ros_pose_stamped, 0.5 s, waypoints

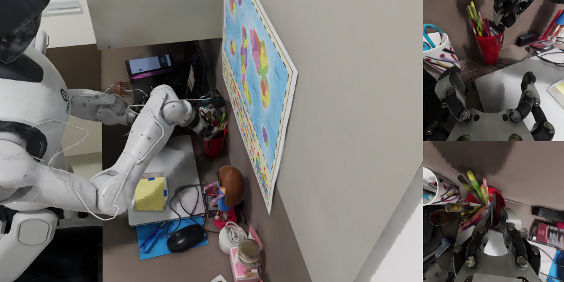R 553 67 142, 62 18 -76, 27 -96 0, 18. L 430 143 100, 89 -41 -17, -42 -91 0, 108. Camera 368 -870 1118, 13 67 -73, 98 -18 1
right_pose: {position: {x: 0.5534, y: 0.0665, z: 0.1424}, orientation: {x: -0.930, y: -0.127, z: -0.340, w: 0.048}}
right_gripper: {position: 0.0178}
left_pose: {position: {x: 0.4304, y: 0.1433, z: 0.1000}, orientation: {x: 0.747, y: -0.166, z: 0.629, w: 0.137}}
left_gripper: {position: 0.1078}

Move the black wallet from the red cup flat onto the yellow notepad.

right_pose: {position: {x: 0.5528, y: 0.0660, z: 0.1369}, orientation: {x: -0.930, y: -0.124, z: -0.343, w: 0.047}}
right_gripper: {position: 0.0170}
left_pose: {position: {x: 0.4303, y: 0.1429, z: 0.0999}, orientation: {x: 0.747, y: -0.167, z: 0.629, w: 0.137}}
left_gripper: {position: 0.1082}
